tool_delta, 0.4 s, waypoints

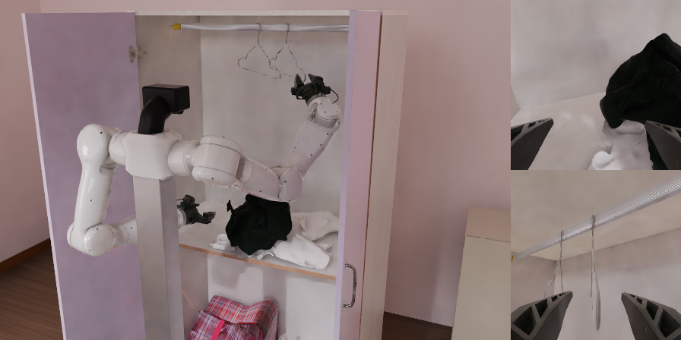R 180 222 1898, -23 -49 84, 96 1 27, 43. L -198 742 1877, 55 12 83, 81 17 -56, 78. Camera 944, 0 29 96, 100 0 0

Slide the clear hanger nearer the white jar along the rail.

R502499519505501503499
